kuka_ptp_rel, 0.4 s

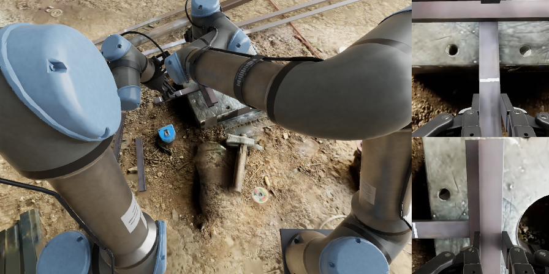R joints -51 -125 -87 -57 90 16, 605 23 115, -1 0 -100, 38 -92 0, 25. L joints -81 -113 -120 -30 66 74, 556 143 89, 16 -39 -91, -92 -38 0, 25. Camera 56 11 831, 40 0 -92, 2 -100 1

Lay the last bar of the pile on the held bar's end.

R: PTP_REL {A1 -0.01, A2 -0.14, A3 -0.13, A4 0.29, A5 0.00, A6 -0.01}
R: GRIP(0.0)
L: GRIP(0.0)
